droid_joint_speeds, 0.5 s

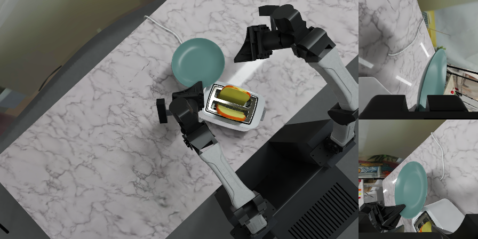R joints -1 121 138 -65 -32 40, 483 -116 292, 57 53 -63, -22 -64 -74, 47. L joints -10 120 117 -39 25 -71, 521 25 229, 59 -53 -61, 48 -37 79, 4. Camera 433 193 1320, 5 -3 -100, -70 -72 -1

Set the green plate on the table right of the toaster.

[0.00, 0.00, 0.00, 0.00, 0.00, 0.00, 0.36, 0.00, 0.00, 0.01, -0.01, -0.01, 0.00, 1.00]
